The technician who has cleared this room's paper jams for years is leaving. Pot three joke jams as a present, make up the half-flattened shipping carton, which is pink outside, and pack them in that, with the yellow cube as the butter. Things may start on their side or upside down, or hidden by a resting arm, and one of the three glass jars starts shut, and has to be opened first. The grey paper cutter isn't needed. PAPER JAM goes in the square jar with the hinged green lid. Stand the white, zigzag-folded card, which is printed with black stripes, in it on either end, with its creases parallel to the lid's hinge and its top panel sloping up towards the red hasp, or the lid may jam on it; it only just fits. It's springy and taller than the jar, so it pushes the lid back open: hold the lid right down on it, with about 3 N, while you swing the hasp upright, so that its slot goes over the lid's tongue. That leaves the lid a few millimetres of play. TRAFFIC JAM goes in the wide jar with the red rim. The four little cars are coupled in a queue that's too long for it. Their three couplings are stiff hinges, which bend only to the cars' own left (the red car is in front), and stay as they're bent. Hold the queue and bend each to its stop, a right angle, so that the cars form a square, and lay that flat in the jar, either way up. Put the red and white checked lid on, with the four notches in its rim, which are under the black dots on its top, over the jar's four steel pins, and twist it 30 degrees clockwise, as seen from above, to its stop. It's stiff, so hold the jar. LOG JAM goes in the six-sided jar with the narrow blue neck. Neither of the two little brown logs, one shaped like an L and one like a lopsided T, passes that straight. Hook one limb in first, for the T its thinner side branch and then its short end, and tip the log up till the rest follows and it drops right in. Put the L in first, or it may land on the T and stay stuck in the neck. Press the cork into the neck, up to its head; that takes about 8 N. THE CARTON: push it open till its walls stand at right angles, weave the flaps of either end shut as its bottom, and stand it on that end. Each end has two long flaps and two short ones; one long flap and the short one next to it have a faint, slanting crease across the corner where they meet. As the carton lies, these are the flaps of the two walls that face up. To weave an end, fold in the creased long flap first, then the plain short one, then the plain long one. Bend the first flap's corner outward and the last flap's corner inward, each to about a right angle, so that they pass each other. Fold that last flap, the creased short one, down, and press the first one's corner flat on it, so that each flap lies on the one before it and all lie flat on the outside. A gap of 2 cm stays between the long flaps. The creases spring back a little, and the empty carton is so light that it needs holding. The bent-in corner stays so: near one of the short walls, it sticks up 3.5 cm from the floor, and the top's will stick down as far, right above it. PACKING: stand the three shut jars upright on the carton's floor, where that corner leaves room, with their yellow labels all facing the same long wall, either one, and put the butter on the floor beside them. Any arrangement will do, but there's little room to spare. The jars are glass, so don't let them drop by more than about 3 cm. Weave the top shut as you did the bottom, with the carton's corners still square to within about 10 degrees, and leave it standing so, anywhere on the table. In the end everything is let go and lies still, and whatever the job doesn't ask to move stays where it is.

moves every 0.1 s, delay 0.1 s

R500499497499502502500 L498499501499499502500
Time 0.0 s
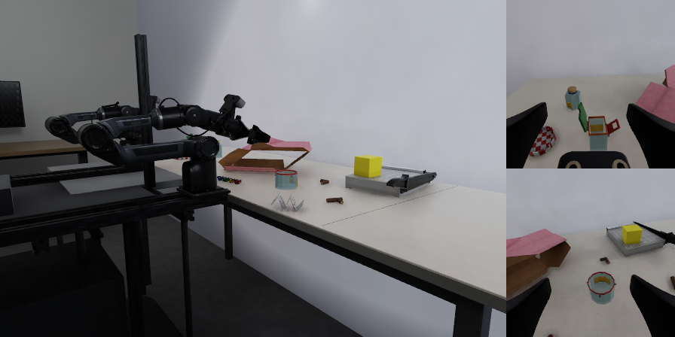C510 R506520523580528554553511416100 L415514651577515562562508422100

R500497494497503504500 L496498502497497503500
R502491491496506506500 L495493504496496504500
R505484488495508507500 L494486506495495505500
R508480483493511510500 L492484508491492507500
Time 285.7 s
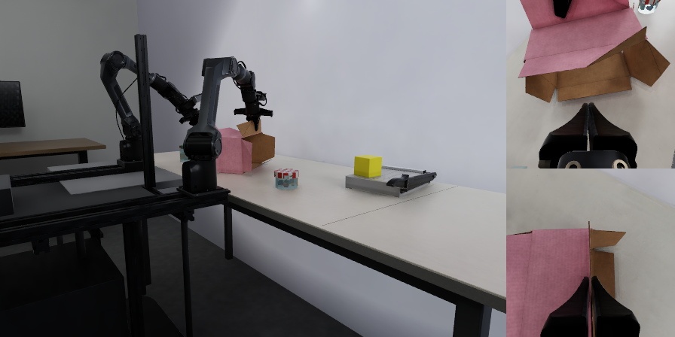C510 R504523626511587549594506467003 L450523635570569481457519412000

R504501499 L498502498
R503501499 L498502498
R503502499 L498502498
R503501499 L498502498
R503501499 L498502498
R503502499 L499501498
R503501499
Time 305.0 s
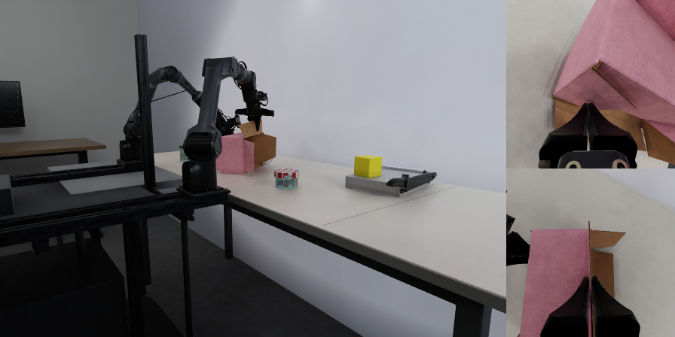C510 R505523625512587548595504468003 L483546644556571457492453412000

L501495495
L501495496
L501495496
L501495496
L500495496
L501495496
L501495496
L500495496
L500495496
L501495496
L501495496
L492496498
L484496500
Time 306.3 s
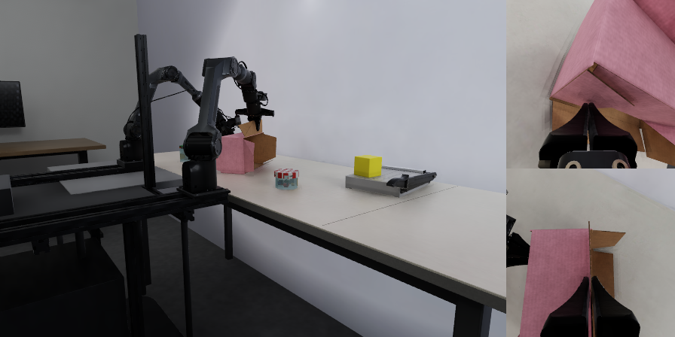C510 R506523625512587548595504468003 L483546644556571457492453412000

L479498499503503501500
L478499500509505503500
L481501500515506505500
L484504500519507506500
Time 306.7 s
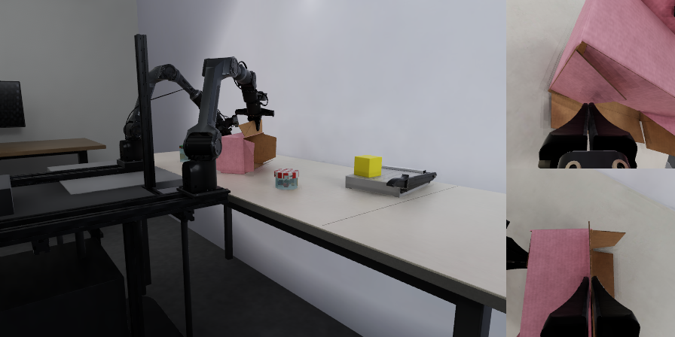C510 R506523625512587548595504468003 L479546644553575461489460409000

L486505497521508506500
L487505498522508506500
L487505499522508505500
L486505499522508504500
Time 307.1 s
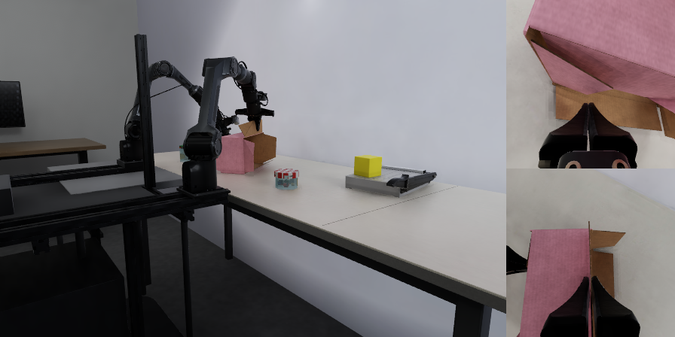C510 R506523625512587548595504468003 L476547642544586475481482403000

L486505500522508503500
L486505500522509502500
L486504500522510501500
L487504501521511499500
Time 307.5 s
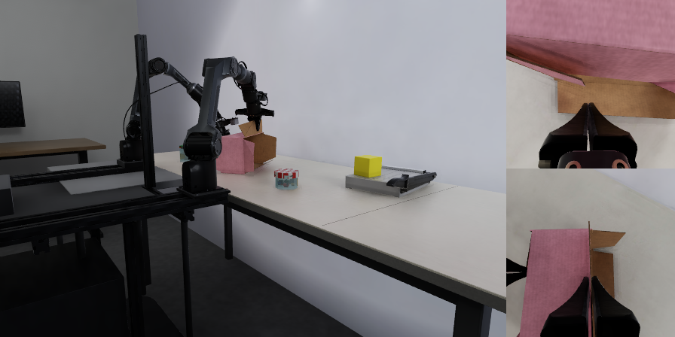C510 R506523625512587548595504468003 L473549641540591493470506405000

L487504500521512498500
L487504500520513497500
L487504499519514495500
L487504499517515494500
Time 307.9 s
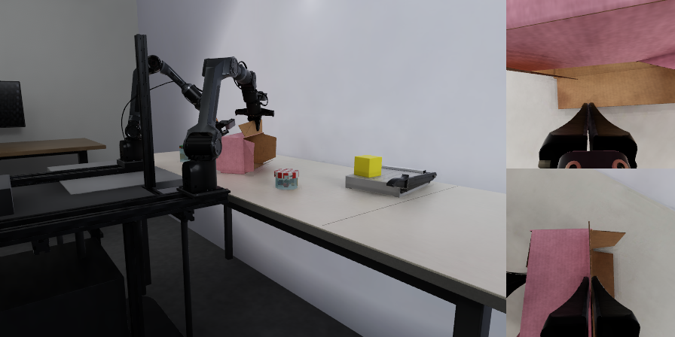C510 R505523625512587548595504468003 L470550639543590507456528415000

L487504498514516493500
L488505498512516493500
L488506496511518492500
L488506495511519491500
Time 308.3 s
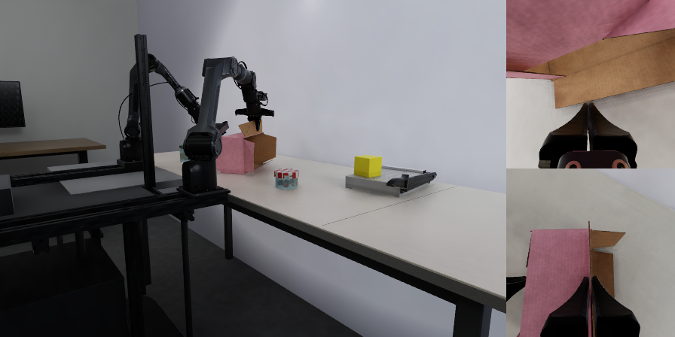C510 R505523625512587548595504468003 L467552638552585510445542428000

L488508493508521490500
L488509491504521490500
L489511490496519490500
L489515489489517492500
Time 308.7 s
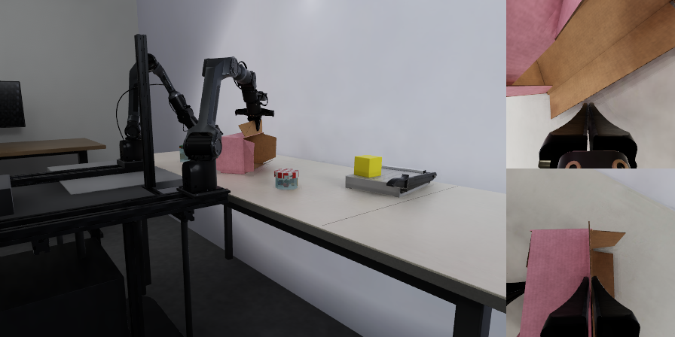C510 R505523625512587548595504468003 L465555634564577501435554446000

L490516489484515495500
L490515489481513498500
L494512490483510500500
L500508492486507500500
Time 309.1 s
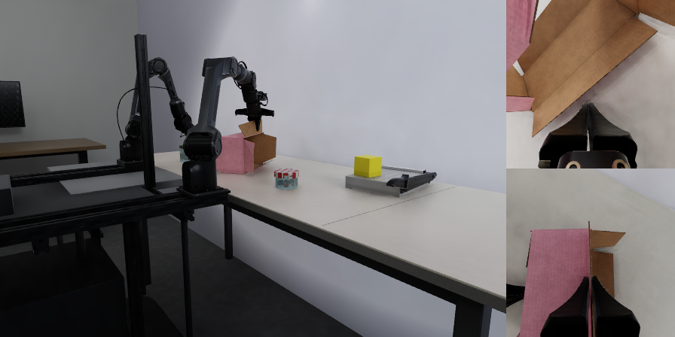C510 R505523625512587548595504468003 L464560630565572477429547447000

L512503493492504500500
L520501492496501500500
L522494493
L522488493
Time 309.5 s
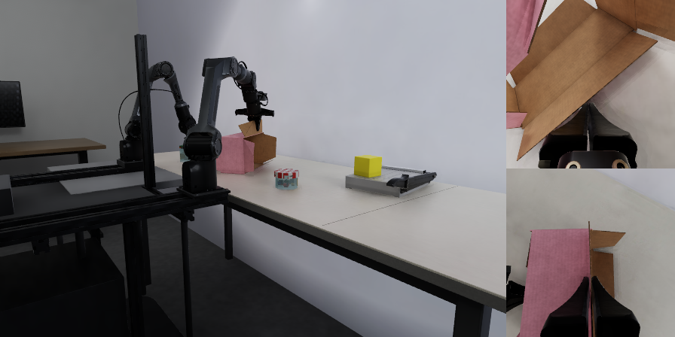C510 R506523625512587548595504468003 L470560627565570469427544447000

L521483495
L519480496
L514483499
L511487500
